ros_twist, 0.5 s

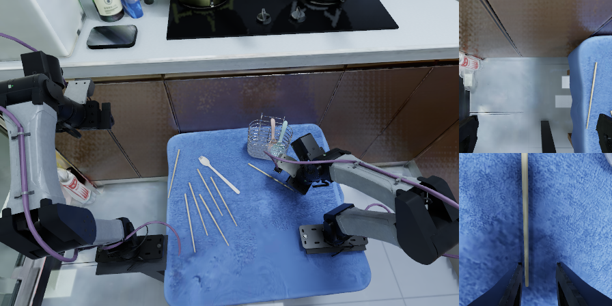R 181 -218 38, 24 16 -96, 78 -62 9, 25. L 274 357 296, 45 1 -89, 1 -100 -1, 90. Camera -186 10 840, 53 -2 -85, -6 -100 -1

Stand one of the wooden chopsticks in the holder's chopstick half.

right_twist: {linear: {x: -0.016, y: -0.006, z: -0.022}, angular: {x: -0.05, y: 0.14, z: -0.01}}
right_gripper: {position: 0.024}
left_twist: {linear: {x: 0.000, y: 0.000, z: 0.000}, angular: {x: 0.00, y: 0.00, z: 0.00}}
left_gripper: {position: 0.090}
